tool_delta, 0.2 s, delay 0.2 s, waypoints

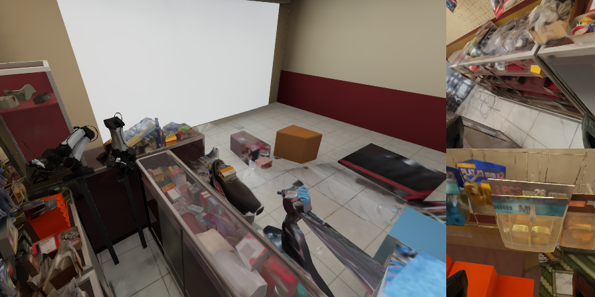R -1211 841 1062, -63 43 -65, -72 -1 69, 77. L -693 896 1143, -7 25 -97, -77 60 21, 89. Camera 1142, 0 50 87, 100 0 0

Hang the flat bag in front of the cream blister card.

done
